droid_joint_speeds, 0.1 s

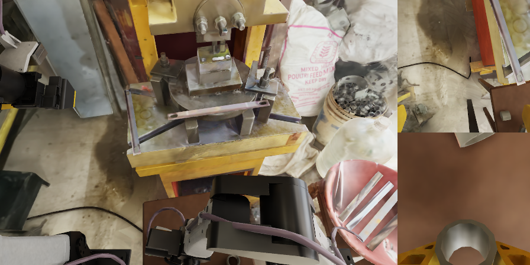R joints 83 121 47 -5 9 6, 64 44 593, 17 16 -97, 96 -25 13, 37. L joints 13 78 97 -84 7 12, 278 317 999, 44 -2 -90, -2 -100 2, 94. Camera -59 -19 1347, 58 2 -81, 0 -100 -2

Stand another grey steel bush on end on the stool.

[0.40, 0.03, -0.39, 0.82, 0.47, 0.60, 1.00, 0.00, 0.00, 0.00, 0.00, 0.00, 0.00, 0.00]
